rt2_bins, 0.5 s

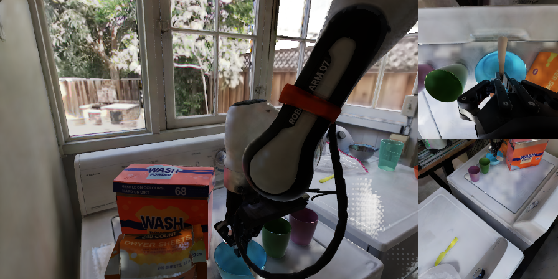R 395 208 65, 0 0 -100, -7 100 0, 10. Camera 34 437 465, 88 -36 -30, -38 -93 1

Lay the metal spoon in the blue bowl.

0 128 128 127 128 128 128 105
